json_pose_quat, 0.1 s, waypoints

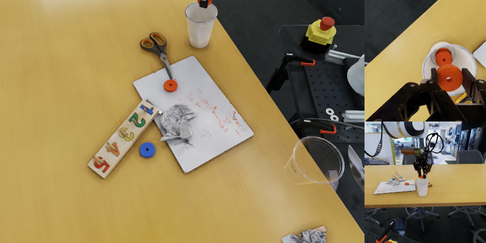R 484 -140 146, -1 -2 -100, 28 96 -2, 37. Camera 520 427 544, 3 -45 -89, -100 -4 -1
{"arm": {"position": [0.484, -0.140, 0.146], "rotation": [0.005, -0.143, -0.990, 0.009], "gripper": 0.037}}

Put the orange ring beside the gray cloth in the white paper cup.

{"arm": {"position": [0.498, -0.137, 0.095], "rotation": [0.003, -0.141, -0.990, -0.003], "gripper": 0.000}}
